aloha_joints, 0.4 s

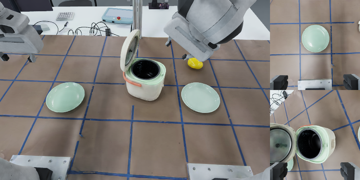R joints 14 0 7 -141 53 151 39, 479 -169 314, 17 49 -86, -27 -81 -51, 75. L joints 0 -38 0 -159 1 121 45, 330 375 377, 0 1 -100, -1 -100 -1, 78. Camera -68 -36 733, 62 4 -78, 6 -100 -1
[0.003, -0.671, -0.004, -2.777, 0.009, 2.107, 0.784, 1.00, 0.245, -0.003, 0.122, -2.456, 0.931, 2.630, 0.688, 0.96]

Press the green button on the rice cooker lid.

[0.003, -0.671, -0.004, -2.777, 0.009, 2.107, 0.784, 1.00, 0.246, -0.001, 0.124, -2.456, 0.929, 2.627, 0.696, 1.00]
